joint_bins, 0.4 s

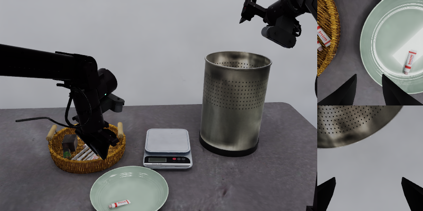R joints -6 104 125 -50 -21 -163, 503 -298 403, 83 27 -48, -5 91 42, 85. L joints -29 98 79 -61 1 19, 303 136 115, 11 -10 -99, -75 -67 -1, 31. Camera -327 3 545, 91 -3 -42, -3 -100 0

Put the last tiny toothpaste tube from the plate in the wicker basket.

128 112 111 129 128 128 255 103 116 106 134 126 122 92
